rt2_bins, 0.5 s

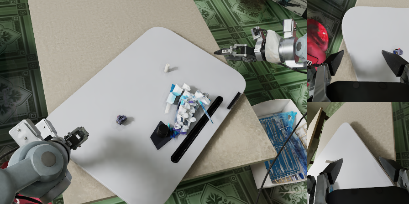R 735 -254 65, 44 65 -62, 28 -76 -59, 84. L 424 240 61, 58 -15 -80, 44 -77 46, 84. Camera -2 208 873, 55 -20 -81, -12 -98 16

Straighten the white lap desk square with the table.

0 116 135 115 129 128 130 46 139 120 115 128 128 129 46
